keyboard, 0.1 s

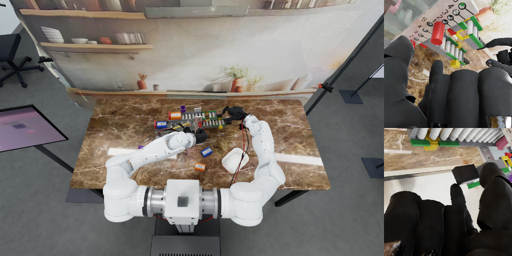R 214 1084 755, -92 40 -3, 3 1 -100, 34, tips 2 -118 210, 13 -166 194, -24 -127 100, -12 -128 91, 9 -120 81. L 42 1095 654, -16 55 82, 98 17 8, 37, tips -30 120 205, -17 162 197, -28 125 101, -16 123 93, 2 118 87. Camera 1264, 0 85 53, 100 0 0

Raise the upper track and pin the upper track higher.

R> x1 L> d3 w1 i1 e1 x1
